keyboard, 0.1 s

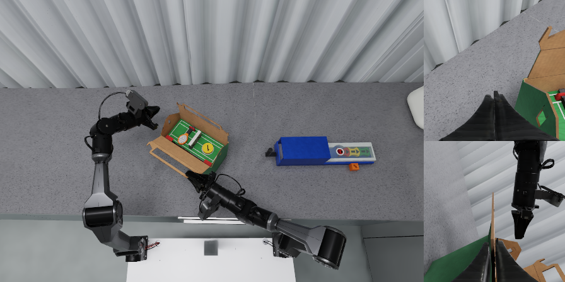R -71 844 219, -83 0 56, 25 -89 37, 2. L -209 835 474, 56 54 63, 75 1 -67, 0. Camera 1056, 0 92 38, 100 0 0

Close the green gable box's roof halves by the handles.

R> d4 r5 w5 k3 j2 x2
